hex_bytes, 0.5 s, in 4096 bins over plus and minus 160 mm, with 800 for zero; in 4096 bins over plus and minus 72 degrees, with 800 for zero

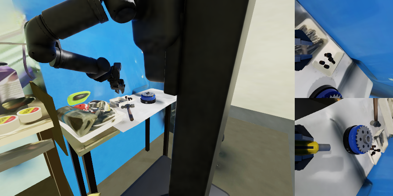R 213 318 1068, -69 70 -16, -23 0 97, 26. L -190 282 895, 1 71 71, 100 0 -1, 19. Camera 393, 0 35 94, 100 0 0

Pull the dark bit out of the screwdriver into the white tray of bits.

75E7FD8A3800800800FFF800800800800800800CF3
